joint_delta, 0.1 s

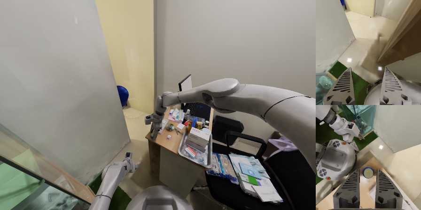R joints 41 -7 -121 -64 43 -23 50, 541 62 24, -3 22 -98, 94 33 5, 67. L joints 68 1 0 -101 -1 56 1, 416 237 -217, 46 1 -89, 0 -100 -2, 119. Base. Camera 49 24 642, 84 0 -54, 0 -100 1

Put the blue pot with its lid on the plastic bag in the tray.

R500500498499500500498499 L500500500500500500500499 B500500500
